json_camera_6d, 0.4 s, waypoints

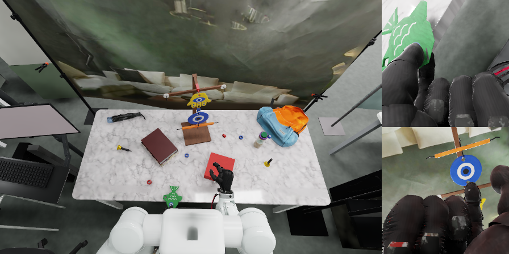R 121 226 1101, -72 -38 59, -43 90 6, 23, tips -22 -149 180, -17 -171 174, -14 -128 91, -2 -131 77, 6 -133 70. L -124 477 1188, 29 -83 47, 0 50 87, 0, tips -20 161 188, -7 152 180, -29 126 96, -17 127 82, -2 122 75. Camera 1291, -1 -49 -87
{"right": {"position": [0.121, 0.226, 1.101], "rotation": [0.550, 0.213, 0.808, -0.431, 0.901, 0.055], "gripper": 0.023, "thumb": [-0.022, -0.149, 0.180], "index": [-0.017, -0.171, 0.174], "middle": [-0.014, -0.128, 0.091], "ring": [-0.002, -0.131, 0.077], "little": [0.006, -0.133, 0.070]}, "left": {"position": [-0.124, 0.477, 1.188], "rotation": [0.957, 0.250, -0.147, 0.004, 0.497, 0.868], "gripper": 0.000, "thumb": [-0.020, 0.161, 0.188], "index": [-0.007, 0.152, 0.180], "middle": [-0.029, 0.126, 0.096], "ring": [-0.017, 0.127, 0.082], "little": [-0.002, 0.122, 0.075]}}

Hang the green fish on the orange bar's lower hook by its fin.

{"right": {"position": [0.121, 0.226, 1.101], "rotation": [0.550, 0.214, 0.807, -0.431, 0.900, 0.056], "gripper": 0.026, "thumb": [-0.022, -0.149, 0.180], "index": [-0.017, -0.171, 0.174], "middle": [-0.014, -0.128, 0.091], "ring": [-0.002, -0.131, 0.077], "little": [0.006, -0.133, 0.070]}, "left": {"position": [-0.140, 0.358, 1.181], "rotation": [0.836, 0.539, 0.102, -0.274, 0.250, 0.929], "gripper": 0.000, "thumb": [-0.020, 0.161, 0.188], "index": [-0.007, 0.152, 0.180], "middle": [-0.029, 0.126, 0.096], "ring": [-0.017, 0.127, 0.082], "little": [-0.002, 0.122, 0.075]}}
